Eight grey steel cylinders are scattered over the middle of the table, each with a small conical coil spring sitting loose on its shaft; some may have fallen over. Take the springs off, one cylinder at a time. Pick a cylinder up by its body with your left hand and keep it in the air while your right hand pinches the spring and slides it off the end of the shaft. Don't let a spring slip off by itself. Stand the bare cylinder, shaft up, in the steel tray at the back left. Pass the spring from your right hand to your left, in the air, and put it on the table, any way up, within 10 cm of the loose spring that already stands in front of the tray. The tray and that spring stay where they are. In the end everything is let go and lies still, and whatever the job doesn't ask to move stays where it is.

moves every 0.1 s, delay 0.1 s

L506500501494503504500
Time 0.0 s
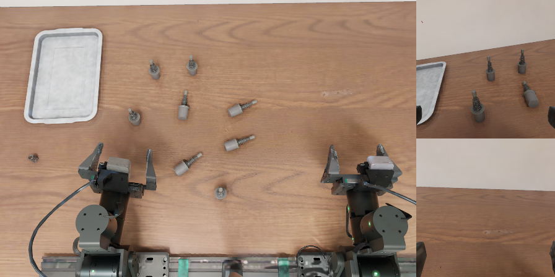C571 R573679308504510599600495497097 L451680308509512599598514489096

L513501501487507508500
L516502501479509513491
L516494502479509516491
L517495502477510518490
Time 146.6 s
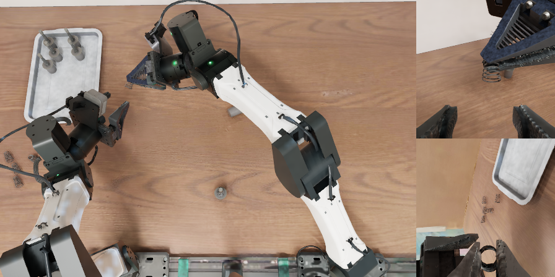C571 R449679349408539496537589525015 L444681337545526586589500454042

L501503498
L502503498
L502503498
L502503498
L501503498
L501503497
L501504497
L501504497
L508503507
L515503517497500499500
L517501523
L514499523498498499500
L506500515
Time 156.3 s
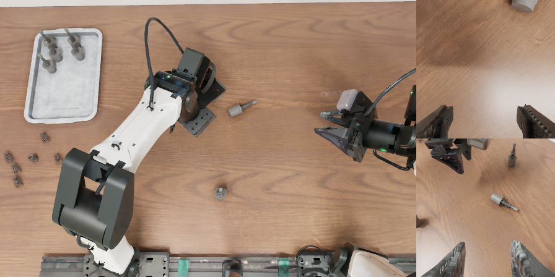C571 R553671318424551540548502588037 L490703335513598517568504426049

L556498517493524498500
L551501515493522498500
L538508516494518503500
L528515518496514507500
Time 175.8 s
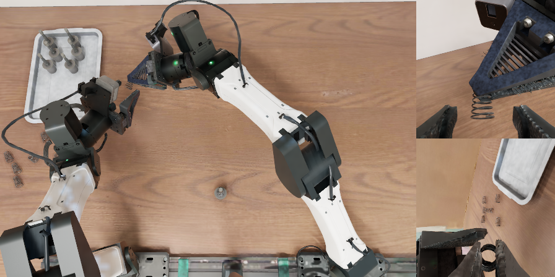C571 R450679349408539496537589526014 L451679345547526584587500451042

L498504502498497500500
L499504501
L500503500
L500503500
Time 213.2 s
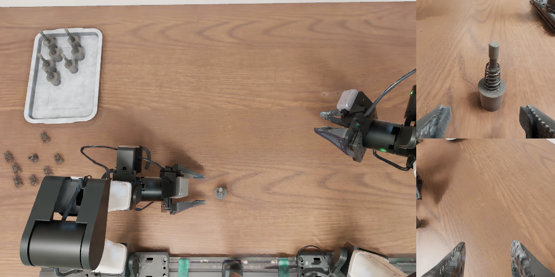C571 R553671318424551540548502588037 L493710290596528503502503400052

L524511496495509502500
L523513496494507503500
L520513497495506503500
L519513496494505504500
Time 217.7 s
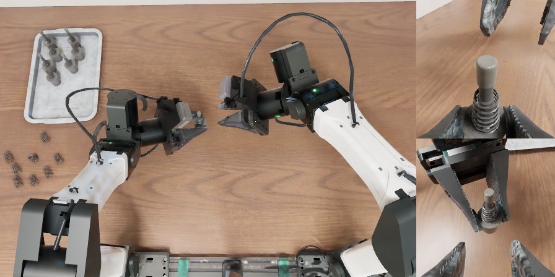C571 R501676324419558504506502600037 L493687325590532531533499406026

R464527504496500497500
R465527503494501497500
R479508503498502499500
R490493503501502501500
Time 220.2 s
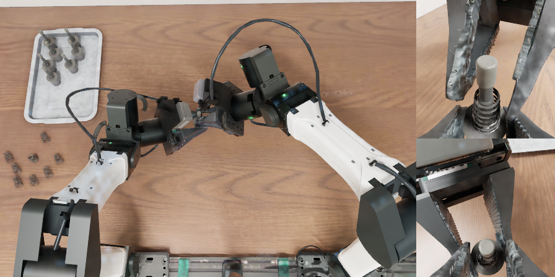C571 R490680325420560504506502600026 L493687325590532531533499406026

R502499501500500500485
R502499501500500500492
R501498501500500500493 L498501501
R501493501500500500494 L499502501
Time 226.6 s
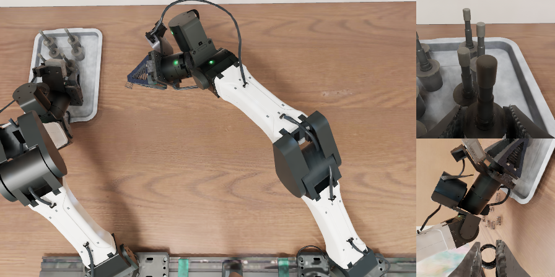C571 R450679348408539496537589526014 L401710373507533594600500493026

L501502499
L501502499
L504514495
L506527491499500498490
L506526490498500497517
L505519492497500497517
L501501500500500500514
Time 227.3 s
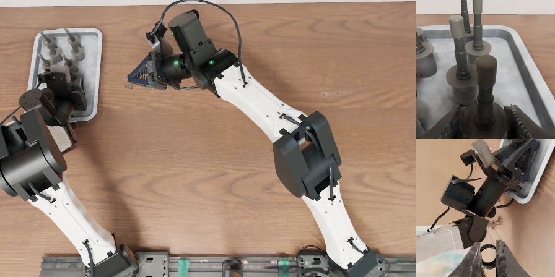C571 R450679348408539496537589526014 L402716372507533594600499493034

L498495505502500501500
L499482494504501500500
L500469482506502498500
L511458468506505497500
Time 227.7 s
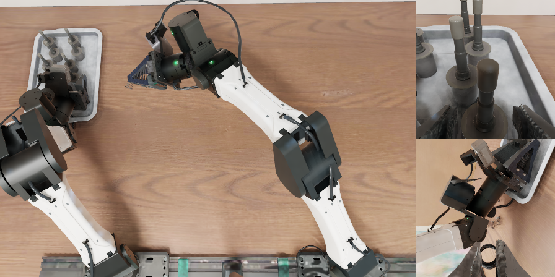C571 R450679348408539496537589526014 L402715372507533594600498493042

L518445459507508498500
L530443452507512501500
L541449446505516503500
L550460443503518503500
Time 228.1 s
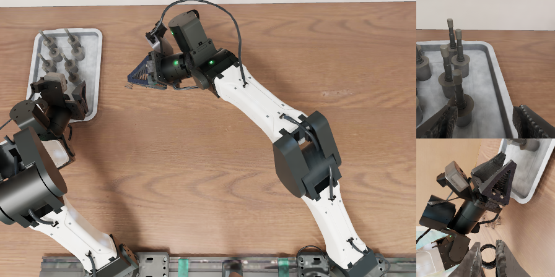C571 R450679348408539496537589526014 L411700356516529594599495485042

L555463443503519503500
L562466446504522503500
L569467448504524503500
L568471456505523503500
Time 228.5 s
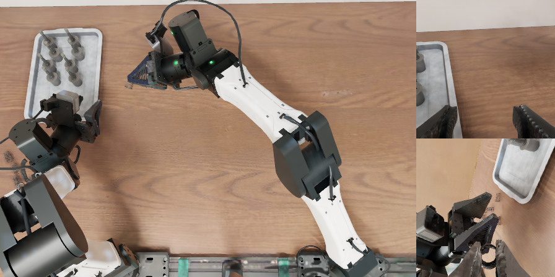C571 R450679348408539496537589526014 L426692341530530590595494470042

L565474463505522503500
L541479491505513503500
L520482516505504503500
L506489519503500502500
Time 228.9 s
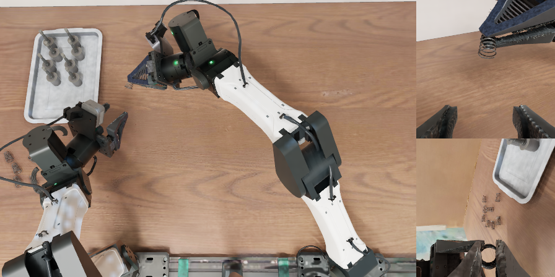C571 R450679348408539496537589526014 L445684333547528584587497451042

L497491514502497501500
L495493506502497501500
L497494504
L498494503
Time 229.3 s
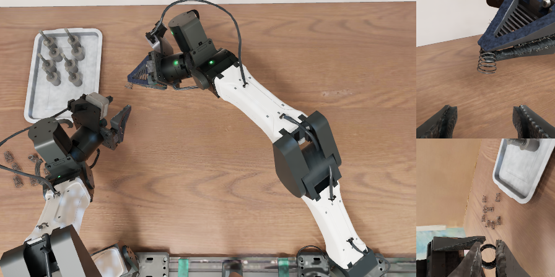C571 R450679348408539496537589526014 L445683336545528584588497453042

L498494503
L498494503
L499494503
L499494503
L498494503
L498494502
L498494502
L498494502
L498494502
L505490514503500502500
L511486526503500502500
L514488530
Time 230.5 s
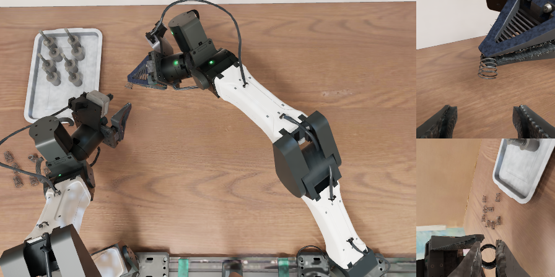C571 R450679348408539496537589526014 L446681338546527585588499453042

L513494527
L507500515
L501504506498497499500
L497503502
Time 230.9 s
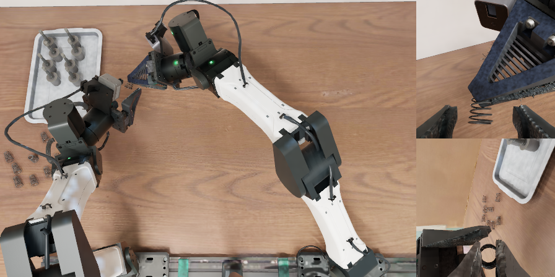C571 R450679348408539496537589526014 L451680345546527585588500452042

L498502501
L499502501
L499502501
L499502501
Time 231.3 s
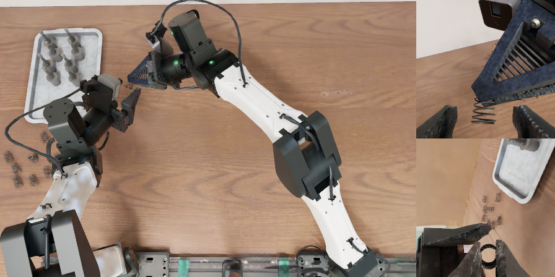C571 R450679348408539496537589526014 L450680346545527585588499453042

hold
hold
hold
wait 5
L500499500501500500483
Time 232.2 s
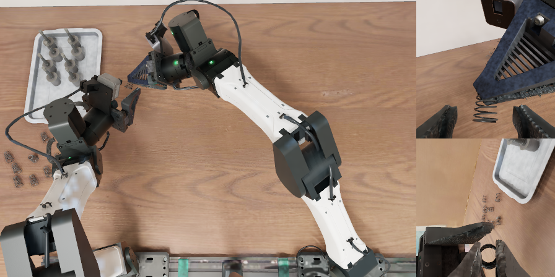C571 R450679348408539496537589526014 L450680346545528585589499454042

R500499501 L500499500501500500483
L501499500500500500476
L501500500500500500484
L500500500500500500492
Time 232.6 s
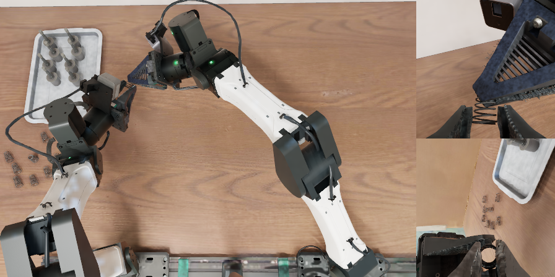C571 R450679348408539496537589526014 L450680346545527585588499453018

L500500500500500500493
R500499500500500500537 L500500500500500500493
R500499500500500500537
R500499500500500500523 L494507484501501501490
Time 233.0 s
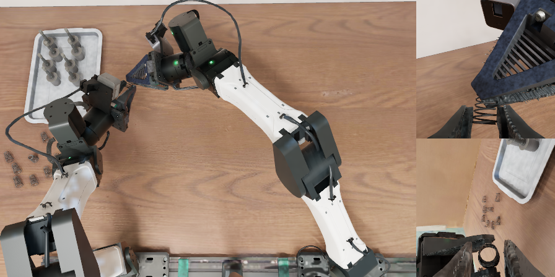C571 R450679348408539496537589526038 L450680346545527585589499454017

L487513467501502501490
R515479507503498503494 L464523458498492501490
R530460514506496506494 L446524459496482503490
R551456515509496505489 L436522464494475503490
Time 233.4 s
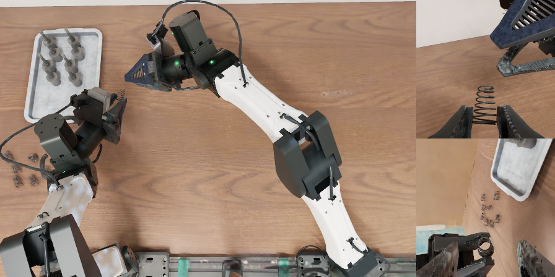C571 R452680348409540495538589524046 L442685339538529588592498461017

R565456512512496504492 L433522467493471502490
R568470498520497499500 L430525468491468500490
R565490488526498494500 L429530467489466496490
R564505478529497491500 L423522470491465498490
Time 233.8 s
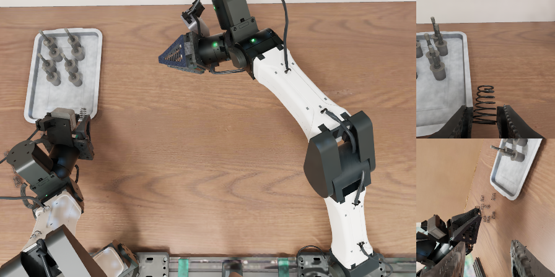C571 R473668353409541500539586532037 L418690330508535593600498492017

R565509475531496489500 L419514474493465500490
R569509475531495489500 L419515474493466500490
R572508475531495489500 L418514475493466501490
R572509473531495488500 L427526480488470498490
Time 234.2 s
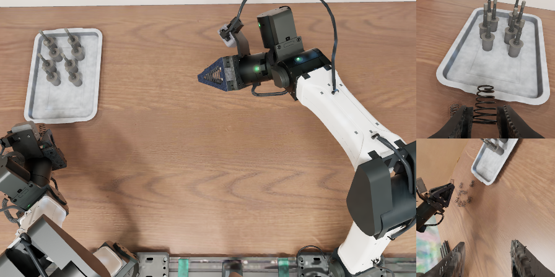C571 R495669342413548510546571554037 L393696322475543587596497529017

R571510473531494488500 L437538486484474495490
R567506470531492491500 L458546502480485494490
R564503468531490494500 L475550513477494494490
R563503467531490493500 L485540515480499496490
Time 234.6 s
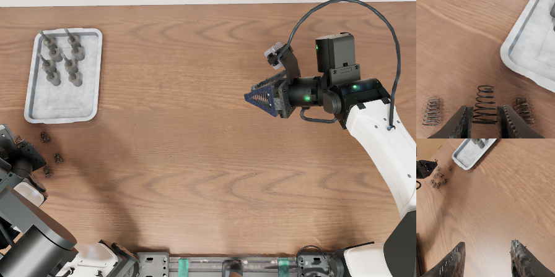C571 R523669331419553525551545573037 L374712321462564567586498551017

R562503468532490493500 L490530515484503498490
R558503472531491493500 L492516506491500498490
R553503475530491493500 L495507502497497498490
R540501476528491495500 L499502499499497499490
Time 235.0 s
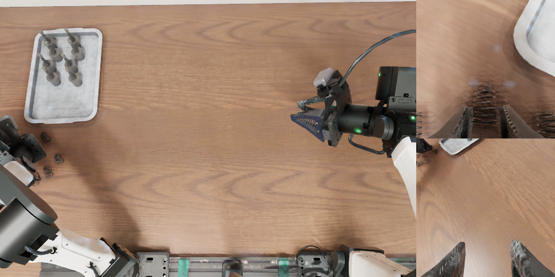C571 R543669323422552536553522582037 L372719325465572560587501550017

R529498475528491497500 L500502499
R512502488516492497500 L501502499
R500506501504494496500 L501502499
R496508506497496498500 L501502499
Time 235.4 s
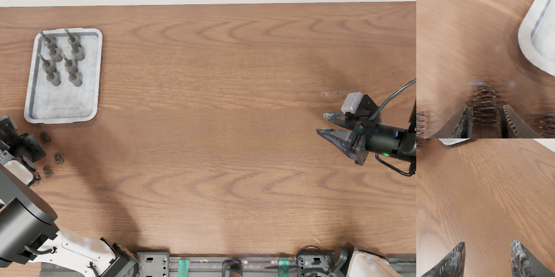C571 R553669316424549543550500587037 L371719325464573559586500551017

R498507506496498499500 L501502499
R499504505 L501502500
R499502504 L501502500
R499502504
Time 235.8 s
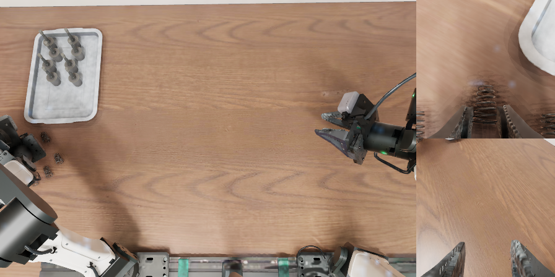C571 R553670317425551542549501587037 L371719325464573559586500552017

R499501504
R499501504
R499501504
R499501504
R499501504
R499502503
R499501502
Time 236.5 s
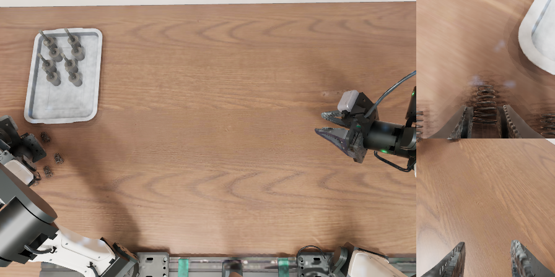C571 R553671318424551541548501588037 L372720325464573559586500552017

hold
hold
hold
L499499500500500500515
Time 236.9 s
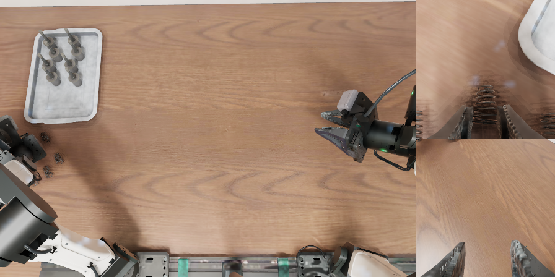C571 R553671318424551540548502588037 L372720325465573558586500552017

L498498501501500501515
L498498501501500501511
hold
L500479498501500502500
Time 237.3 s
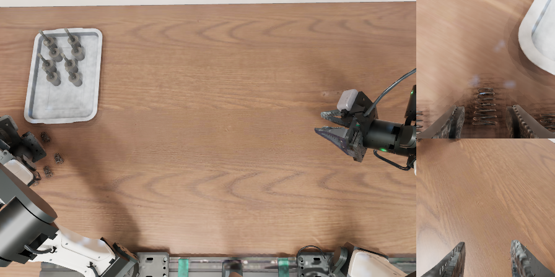C571 R553671318424551540548502588037 L372720325465573558586500552031

L502458495502500502500
L523448493505507502500
L540441496509514503500
L563457497511521502500
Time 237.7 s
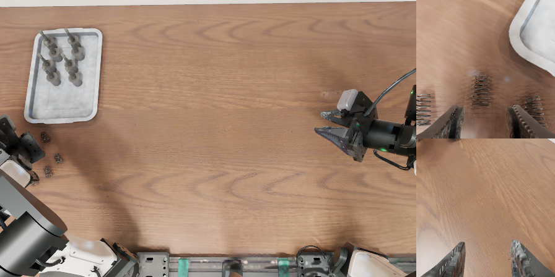C571 R553671318424551540548502588037 L376708322466573560587499550031

L581479497510526500500
L587489497510527499506
L587489498511527499506
L586486498512526498505
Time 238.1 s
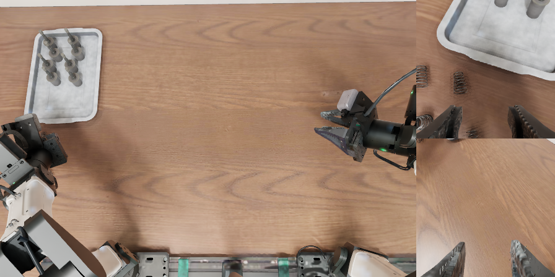C571 R553671318424551540548502588037 L399703321481568570595496530035

L585486497512524496500
L584487495511524496500
L584490494510524496500
L578492493509521498500
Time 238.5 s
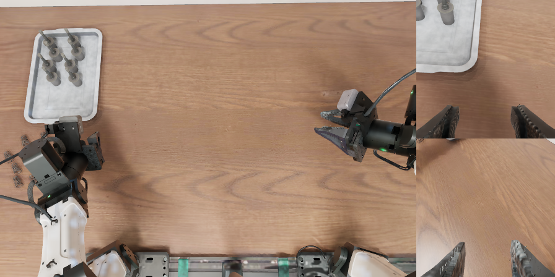C571 R553671318424551540548502588037 L426698322502559580600494502039

L571495493507518500500
L568494494508517500506
L567494494508516500506
L568497493507517499505
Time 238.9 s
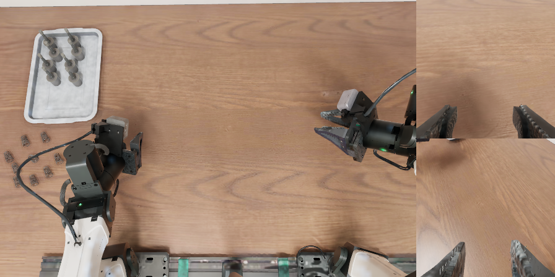C571 R553671318424551540548502588037 L453694321525551582596495474043

L568500493505517499500
L563492498507515499500
L560485503508514499500
L546485504507510499500
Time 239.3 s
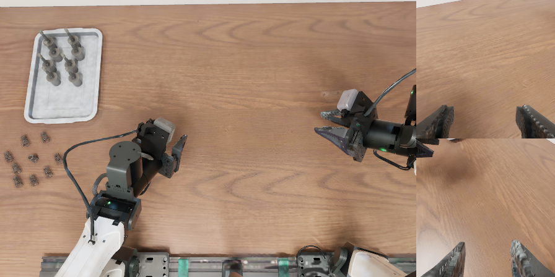C571 R553671318424551540548502588037 L479691320546544577587497450046

L535487504506507499500
L517493503504503500500
L506495503
L500493503503499499500
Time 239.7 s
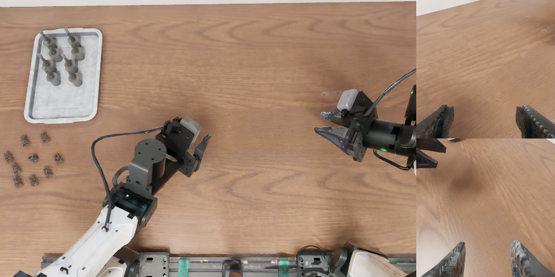C571 R553671318424551540548502588037 L490689321553542574581499442046

L500491503503499499500
L500492502503499499500
L500492502503500499500
L500493502503500499500
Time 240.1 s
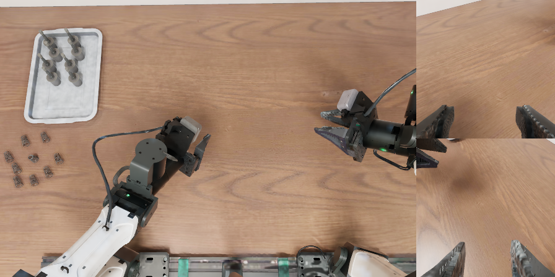C571 R553671318424551540548502588037 L490689321553541574582499442046

L500492502503500499500
L500493502503500499500
L500492502503500499500
L500493502503500499500
L500492502503500499500
L500493502503500499500
L500492502503500499500
L500493502503500499500
L500492502503500499500
L500492502503500499500
L500492502503500499500
L500492502503500499500
L500493502503500499500
L500493502
L500494501
L500495501
